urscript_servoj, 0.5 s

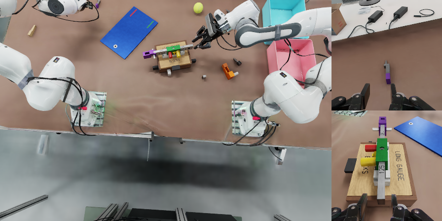R joints 125 -68 -104 -141 -51 154 -47, 380 -138 139, -15 69 -70, 97 23 1, 41. L joints 72 49 -58 -119 138 163 -83, 670 585 106, 76 -4 -65, -16 -98 -14, 36. Camera -246 9 1035, 22 1 -98, 6 -100 0
servoj([2.1901, -1.1853, -1.8081, -2.4565, -0.8853, 2.6907, -0.8229]) # right
rq_move(133) # right
servoj([1.2482, 0.8604, -1.0199, -2.0792, 2.4157, 2.8507, -1.4508]) # left
rq_move(148) # left

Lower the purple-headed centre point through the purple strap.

rq_move(135) # right
servoj([1.2582, 1.0631, -1.0255, -2.0212, 2.5475, 2.8329, -1.5221]) # left
rq_move(146) # left
